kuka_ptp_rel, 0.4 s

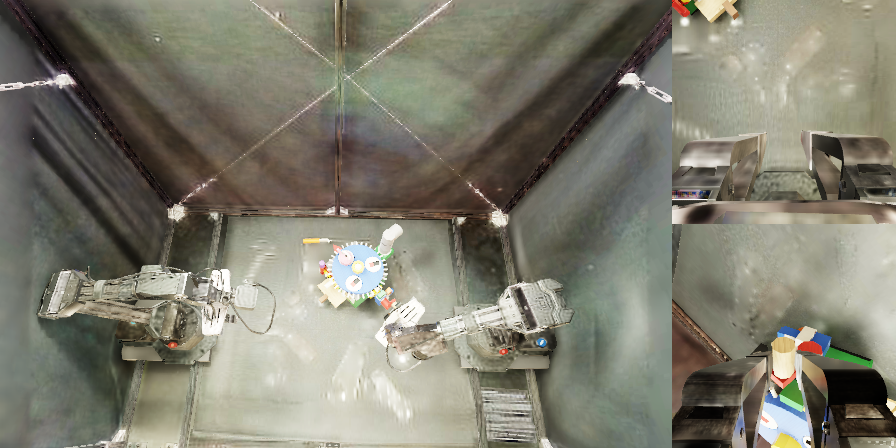R joints 11 -1 29 -31 80 -114, 55 -182 139, 55 -13 -82, -57 66 -49, 16. L joints 0 -38 27 -1 84 0, 3 256 276, 0 -29 -96, -100 -1 1, 27. Camera -223 0 1250, 44 0 -90, 2 -100 1

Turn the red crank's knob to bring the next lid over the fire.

R: PTP_REL {A1 0.74, A2 1.26, A3 -1.46, A4 0.25, A5 0.48, A6 0.45}
R: GRIP(0.0)
L: GRIP(26.7)
